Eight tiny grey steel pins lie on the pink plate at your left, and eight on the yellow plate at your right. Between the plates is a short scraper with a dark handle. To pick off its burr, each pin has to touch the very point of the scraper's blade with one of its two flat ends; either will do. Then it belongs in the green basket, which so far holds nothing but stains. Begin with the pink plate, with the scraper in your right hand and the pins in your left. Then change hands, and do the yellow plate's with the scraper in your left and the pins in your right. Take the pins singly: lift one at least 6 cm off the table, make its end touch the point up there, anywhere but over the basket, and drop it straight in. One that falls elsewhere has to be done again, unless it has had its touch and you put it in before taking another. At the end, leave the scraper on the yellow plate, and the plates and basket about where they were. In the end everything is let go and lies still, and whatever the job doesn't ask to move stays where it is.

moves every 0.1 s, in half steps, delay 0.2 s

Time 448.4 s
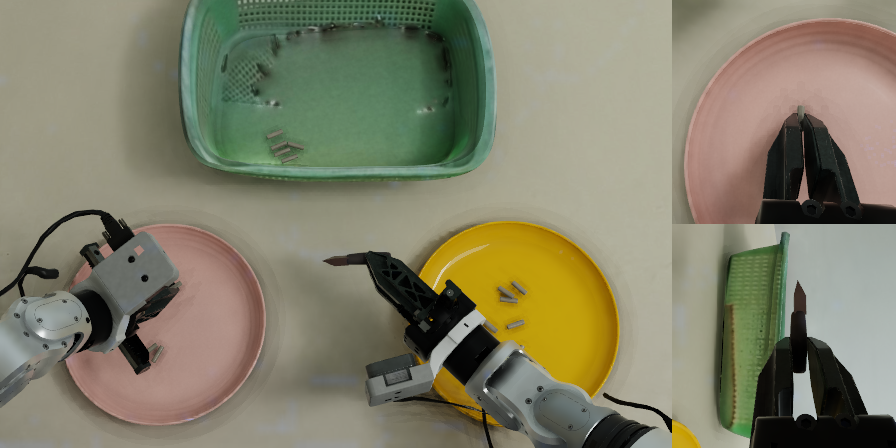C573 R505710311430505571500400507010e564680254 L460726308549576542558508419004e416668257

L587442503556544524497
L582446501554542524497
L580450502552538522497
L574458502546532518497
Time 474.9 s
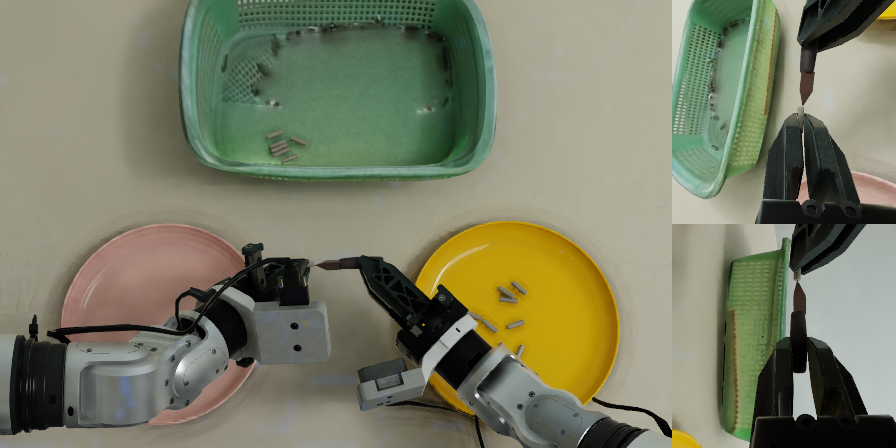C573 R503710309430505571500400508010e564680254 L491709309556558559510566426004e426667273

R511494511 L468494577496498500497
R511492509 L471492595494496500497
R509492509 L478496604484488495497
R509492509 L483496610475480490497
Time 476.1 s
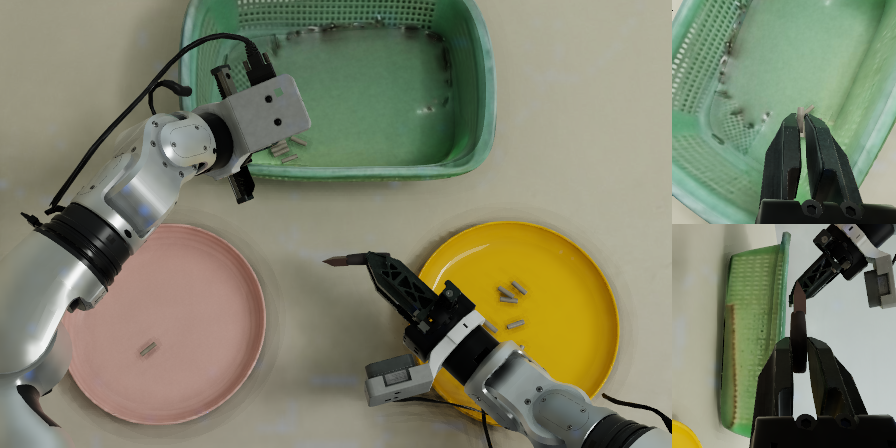C573 R505710311430505571500400507010e564680254 L485711345551572547538530412010e442668283

L498494502
L496496502
L496496502
L496496502
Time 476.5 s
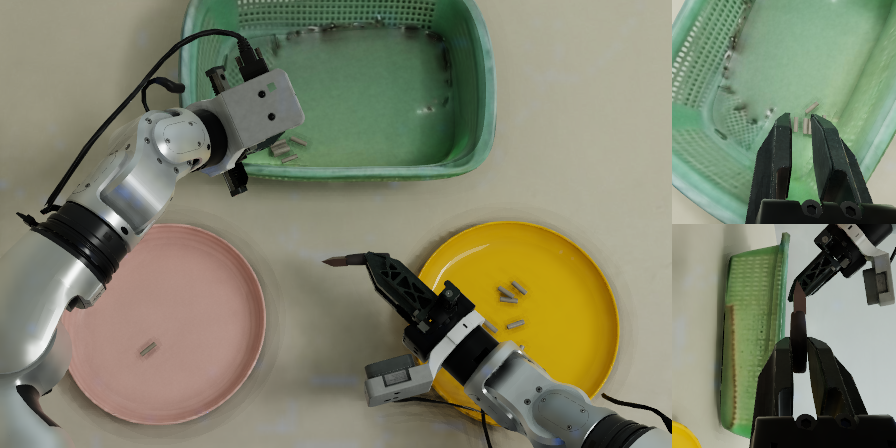C573 R505710311430505571500400507010e564680254 L484710345551572547539529413014e442668283

hold
hold
hold
hold
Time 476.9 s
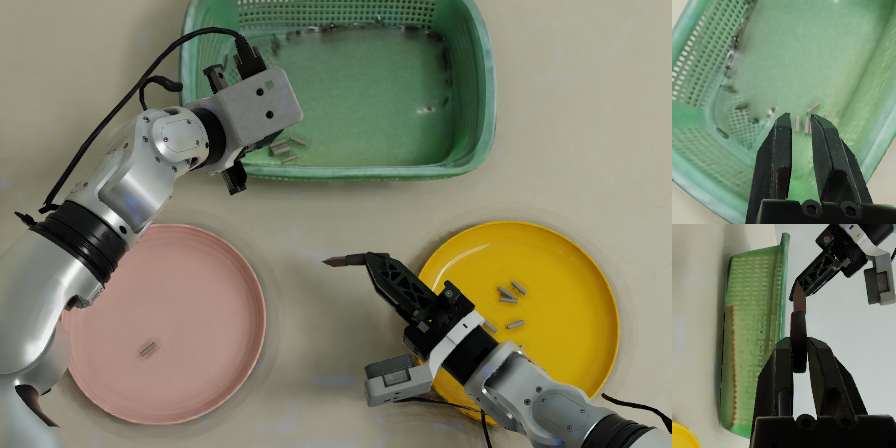C573 R505710311430505571500400507010e564680254 L484710346551572548540529413014e441667283

L488496481496498500500
L477494462494496498500
L460492427490494495500
L454498401485492491500
L451504386483490491500
L459508383483492489500
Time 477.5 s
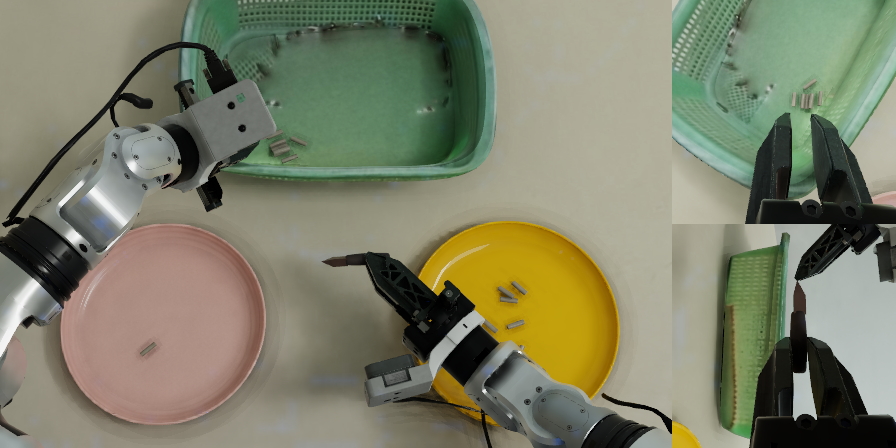C573 R505710311430505571500400507010e564680254 L476708339549573548545527415014e433665278

L457518383483492489500
L455526387483490489500
L457532391483490489500
L458534395485490487500
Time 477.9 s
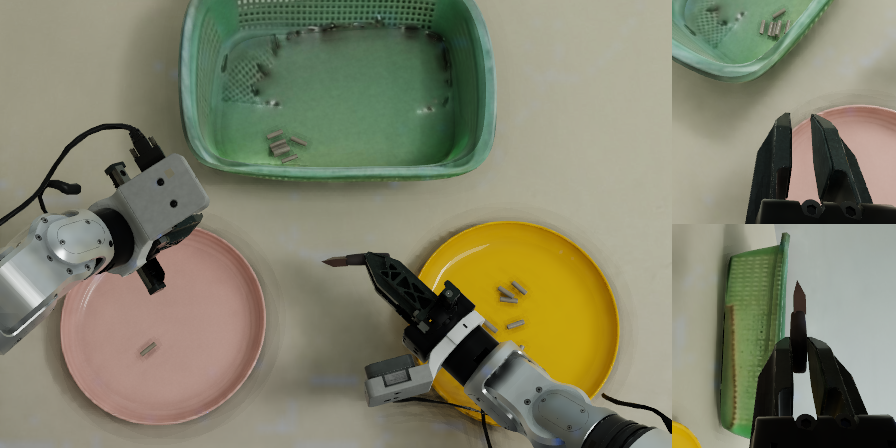C573 R505710311430505571500400507010e564680254 L464710320547576545554516417014e419662264

L460540405487492489500
L465546410487492489500
L472552424487494491500
L471556434489494493500
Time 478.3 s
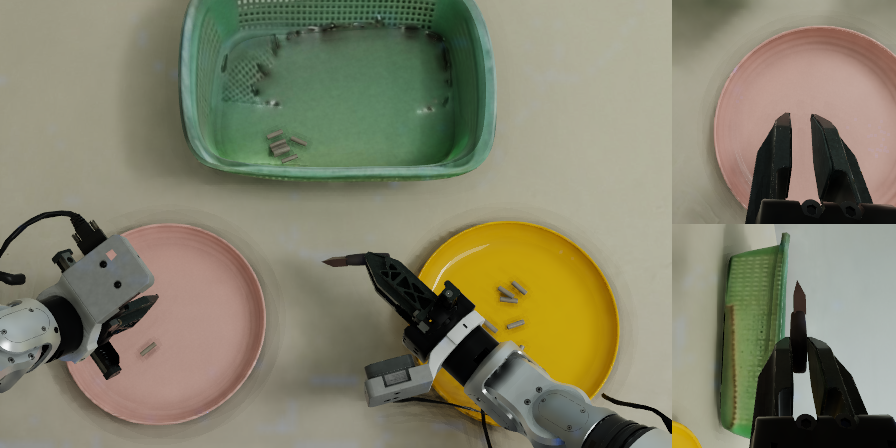C573 R505710311430505571500400507010e564680254 L455716303548577543561506421014e414657250

L480550451492496495500
L481544465494496498500
L488530479
L495520482
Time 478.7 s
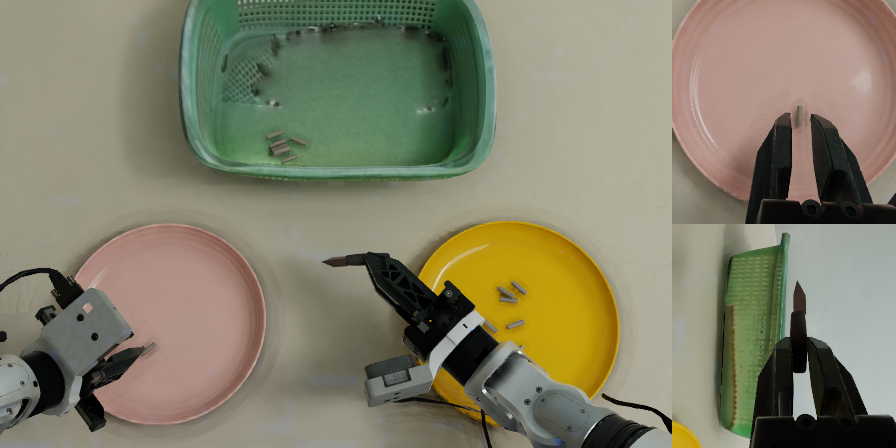C573 R505710311430505571500400507010e564680254 L451723294550576541564500423014e413655246

L497514484
L497514484
L497512484
L497512484
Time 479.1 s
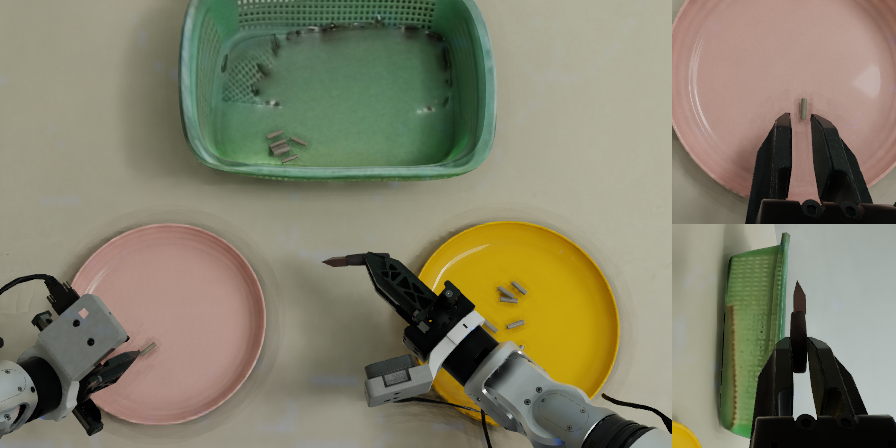C573 R505710311430505571500400507010e564680254 L450725293550576542564500423014e413656246

L497510488
L497506492
L500504496
hold
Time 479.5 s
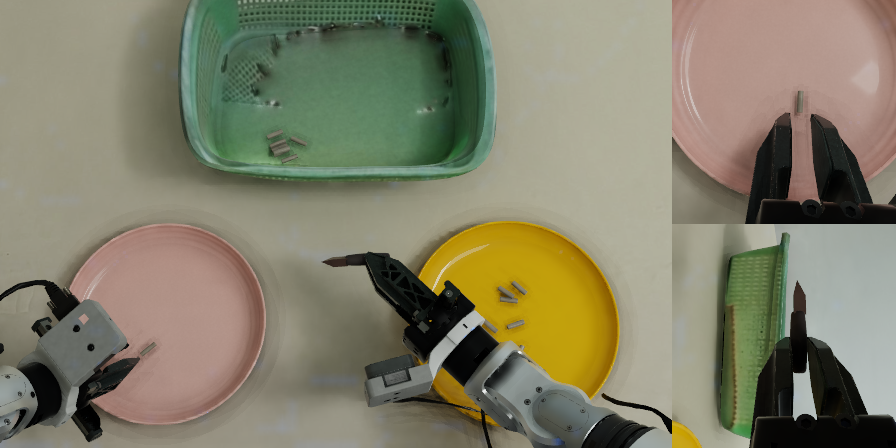C573 R505710311430505571500400507010e564680254 L449726292549577540564499423014e413656246

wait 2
L508508505498502498500
L515512511
L517514515498502498500
L511508517498500498500
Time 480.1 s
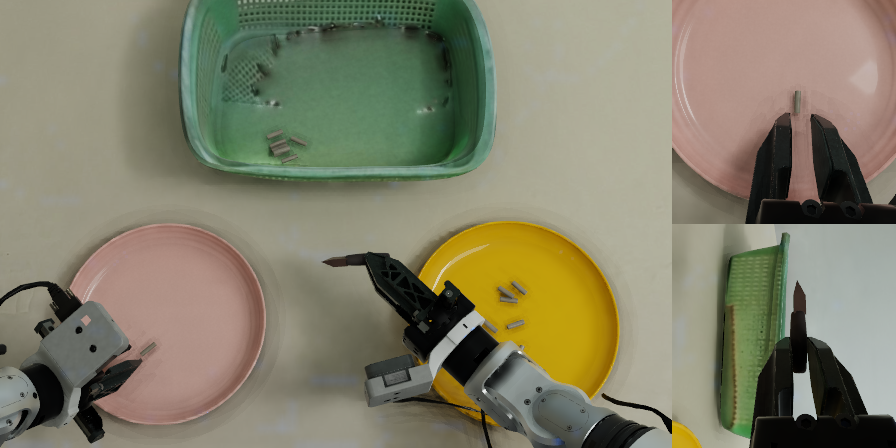C573 R505710311430505571500400507010e564680254 L450727292550577539564497423014e413657247

L505508514
L501510510
L500508506
L500510502
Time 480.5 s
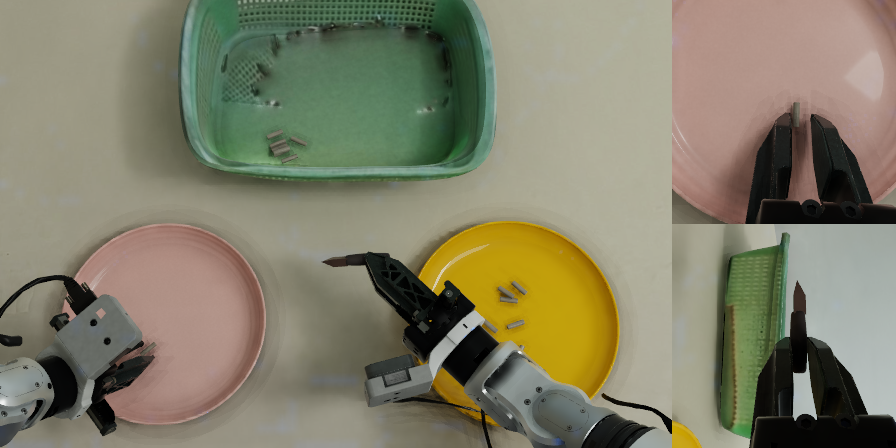C573 R505710311430505571500400507010e564680254 L452730293551578537563496422014e413661249

L498512500
L500508500
L498506500
L498506496498500502486
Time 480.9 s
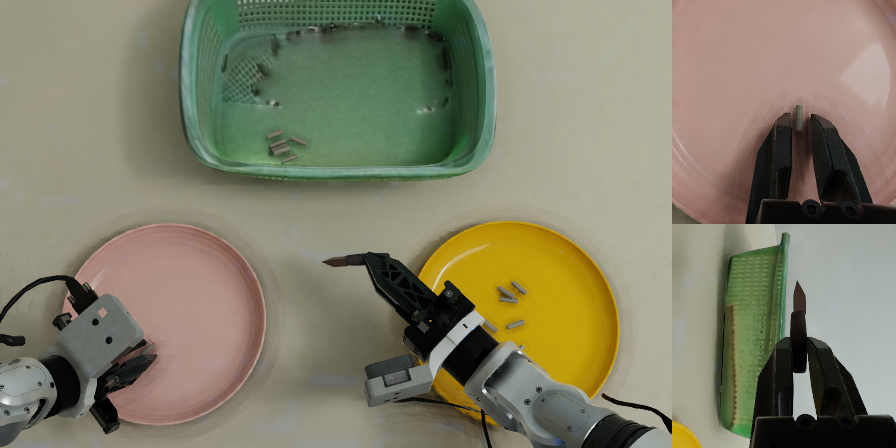C573 R505710311430505571500400507010e564680254 L453731294552577538563496423014e413662250

L498506496498500502486
L500506494
L500506494
L498506494
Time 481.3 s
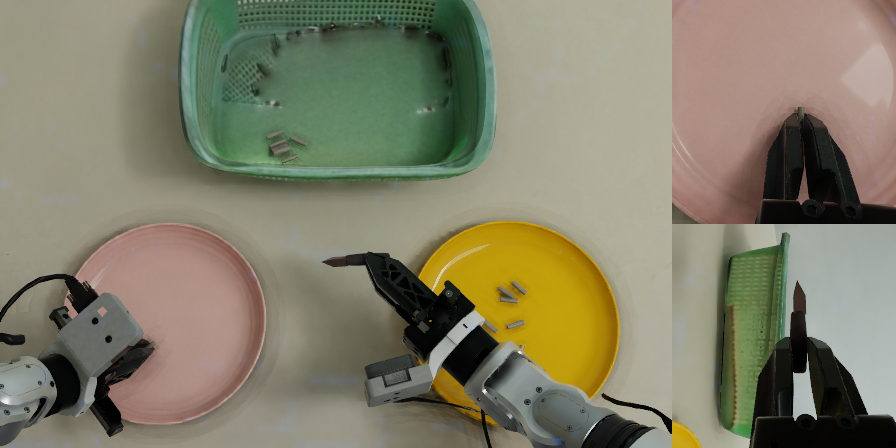C573 R505710311430505571500400507010e564680254 L452731294552576539563497423004e413662250

L498506494
L498506494
L500504494
L498506494
L498506494
L500496496
L500488498
L506476502500502502497
L513464507506504502497
L546446526529518508497
L575438538545532516497
L600434548560544525497
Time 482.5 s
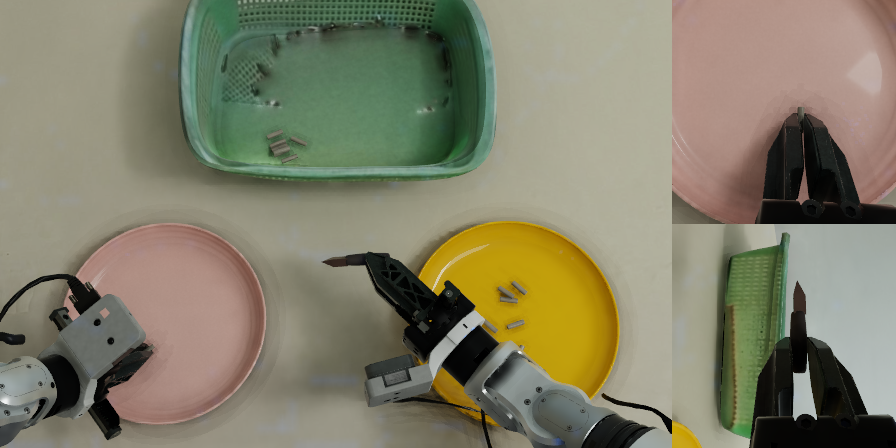C573 R505710311430505571500400507010e564680254 L453729294550578538561499421004e413661250

L606434550566548529497
L604436550566548529497
L600436550566546529497
L594442547560538525497
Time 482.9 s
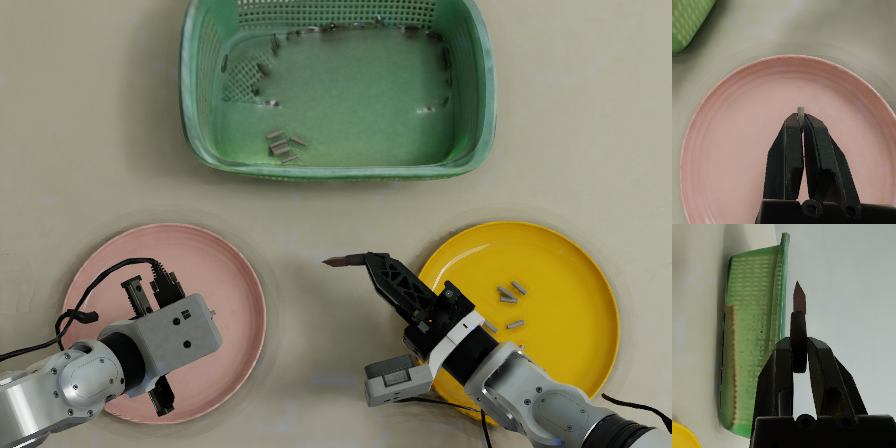C573 R505710311430505571500400507010e564680254 L470719301551570549538532413004e416663257

L590448543554534522497
L563468531533518515497
L540482521519506507497
L515488515508498501497
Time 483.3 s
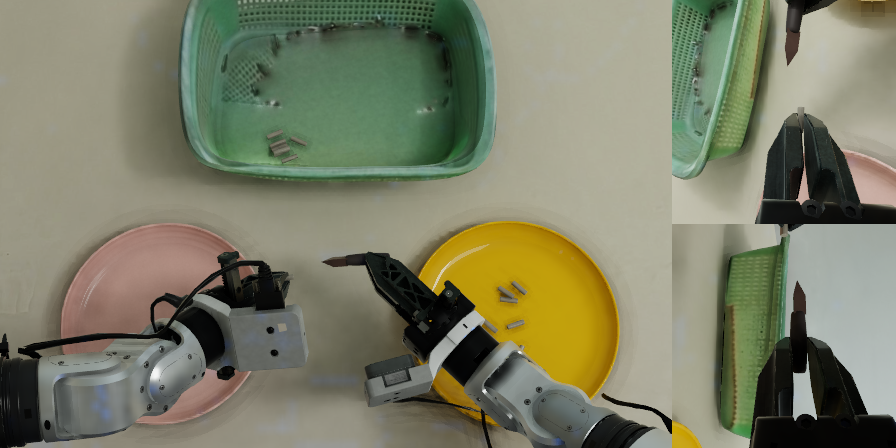C573 R505710311430505571500400507010e564680254 L488711307556561557511562422004e423669269

L509486509
L507484508
L509484507
L509484507
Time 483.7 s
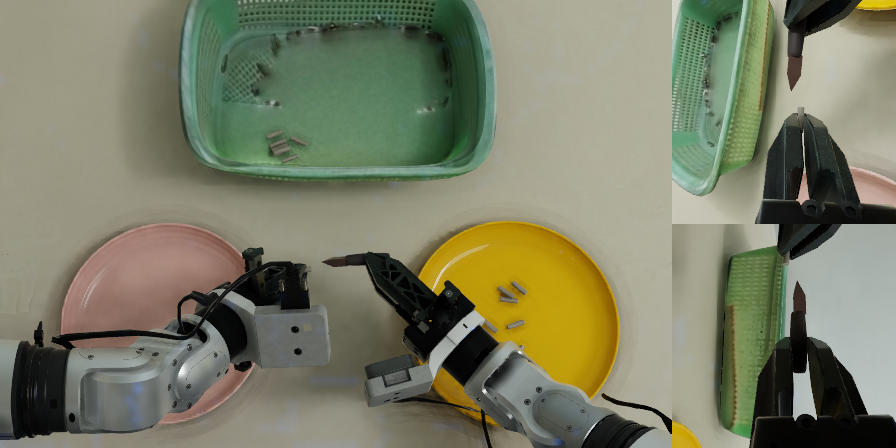C573 R505710311430505571500400507010e564680254 L490711309554560559509566425004e426670273

L509482507
L508486503
L506492502
L504496500
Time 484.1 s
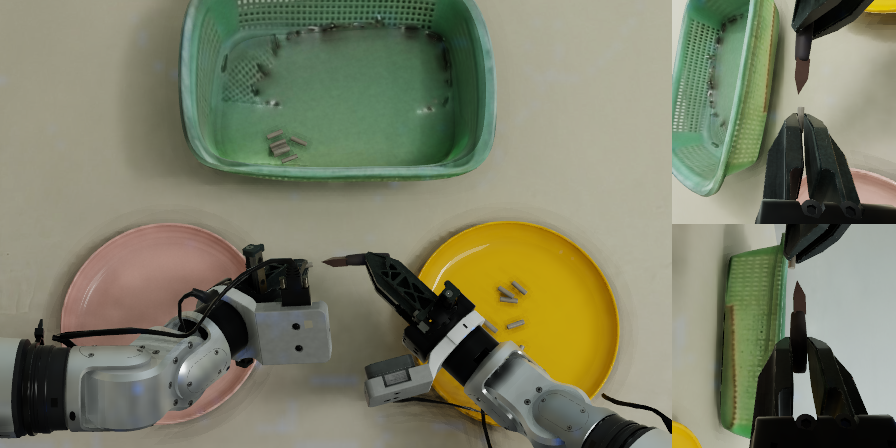C573 R505710311430505571500400507010e564680254 L491710309554559560509567426004e426670273

hold
hold
hold
hold
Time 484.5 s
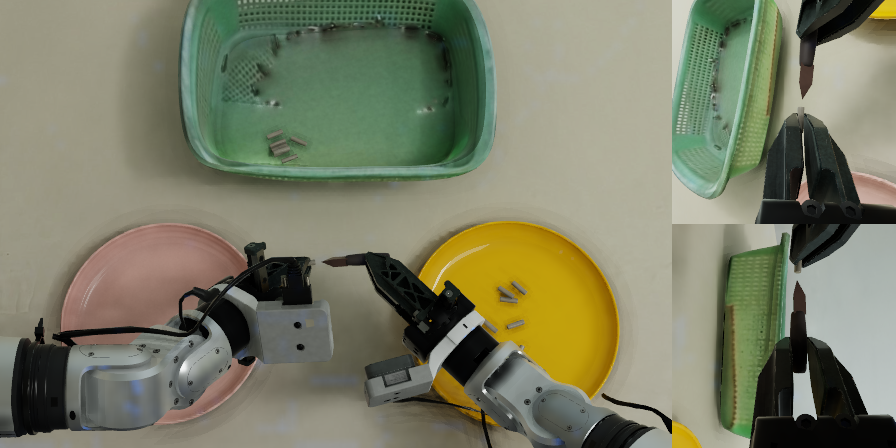C573 R505710311430505571500400507010e564680254 L491709310555558560509567426004e427670273

R498500500
R496500498
R494500498
R492502497
R492502497
R494502496
R494500498
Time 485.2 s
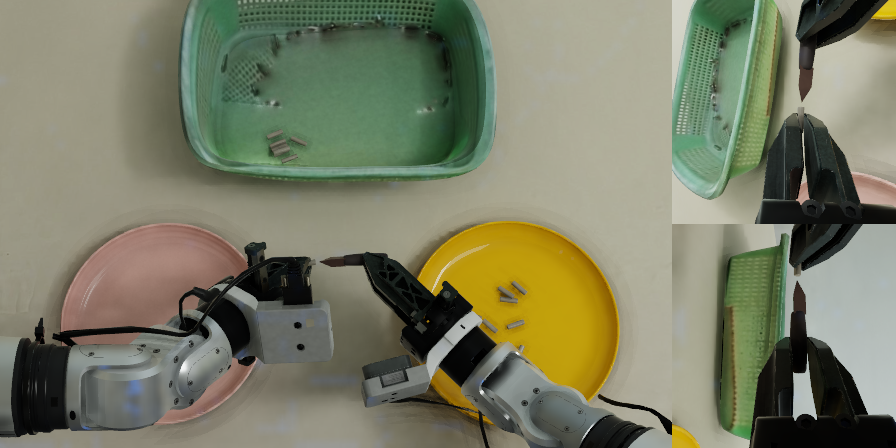C573 R504710311430505572500400507010e564680254 L491709310555558560509567426004e427670273

R492502499
R494502498
R496500498
R496500498
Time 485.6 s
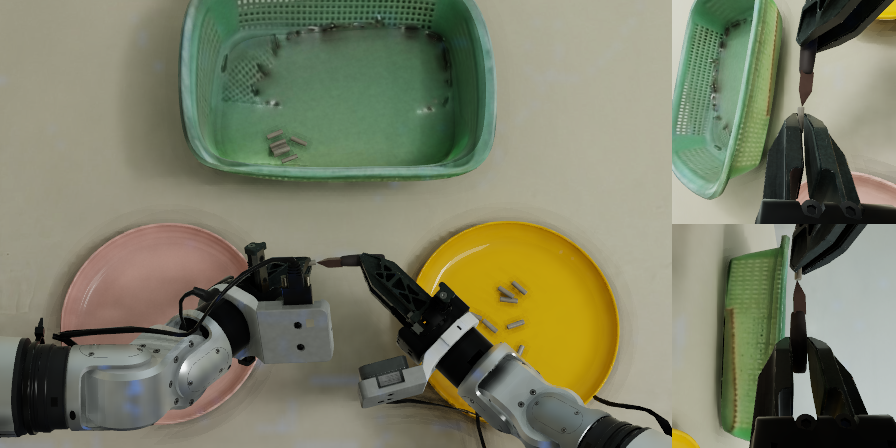C573 R504710310431505572500400507010e564680254 L491709310555558560509567426004e427670273

R496500498
R496500498
R496500498
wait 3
R504498502 L492500499
R512498503 L484500497
R512500503 L474496522
R515500507 L468496547
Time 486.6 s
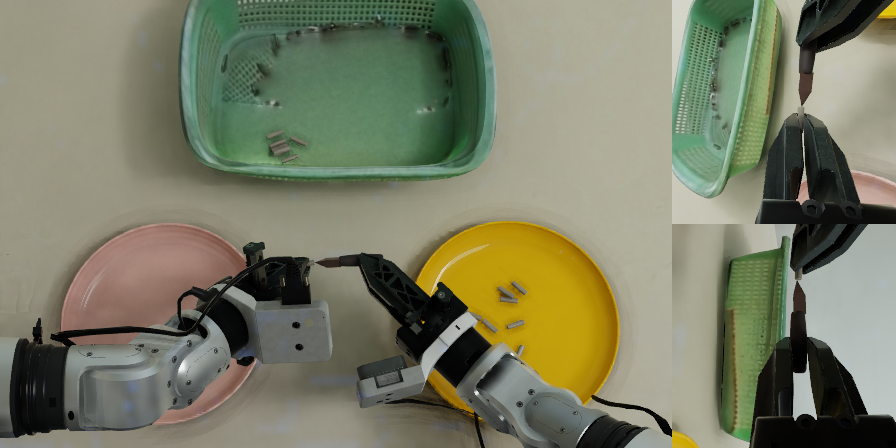C573 R503710310430505571500400508010e564680254 L491709309555558560510567426004e426669273

R510498505 L468494579496498500497
R508498505 L472490597494494498497
R508498505 L476494606484486495497
R506498506 L481496610475480490497
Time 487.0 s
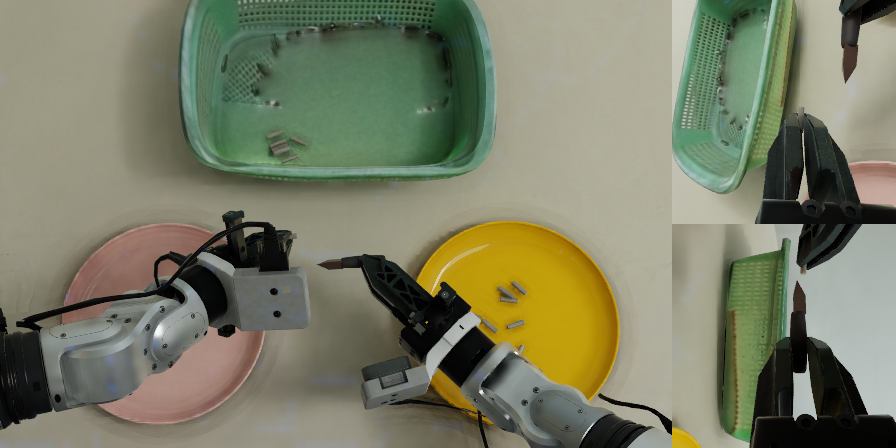C573 R504710310429505571500400508010e564680254 L487708317556560558510565424004e425667271

R506500504 L485504610461468483497
R504500504 L484508608450460480497
L481508590454462482497
L478506572461466485497
